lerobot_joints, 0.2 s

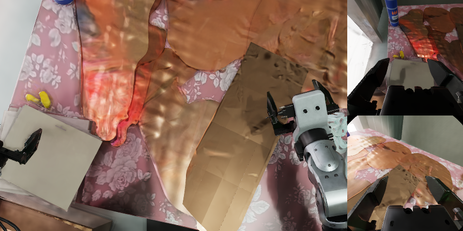R joints -20 -41 -11 -24 35 52 6, 353 -228 122, 90 13 -43, 21 -97 15, 82. L joints -21 55 37 -26 -5 82 -66, 286 286 157, 74 -28 -61, -34 -94 1, 82. Camera 162 4 840, 20 0 -98, -1 -100 0
{"right_j1.pos": -20.2, "right_j2.pos": -41.4, "right_j3.pos": -10.6, "right_j4.pos": -24.4, "right_j5.pos": 35.2, "right_j6.pos": 52.3, "right_j7.pos": 6.1, "right_grip.pos": 100, "left_j1.pos": -21.1, "left_j2.pos": 54.7, "left_j3.pos": 36.6, "left_j4.pos": -25.8, "left_j5.pos": -5.5, "left_j6.pos": 81.9, "left_j7.pos": -66.1, "left_grip.pos": 100}

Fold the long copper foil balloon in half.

{"right_j1.pos": -18.2, "right_j2.pos": -38.4, "right_j3.pos": -7.7, "right_j4.pos": -26.3, "right_j5.pos": 42.8, "right_j6.pos": 48.3, "right_j7.pos": -7.9, "right_grip.pos": 100, "left_j1.pos": -21.1, "left_j2.pos": 54.7, "left_j3.pos": 36.6, "left_j4.pos": -25.8, "left_j5.pos": -5.5, "left_j6.pos": 81.9, "left_j7.pos": -66.1, "left_grip.pos": 100}
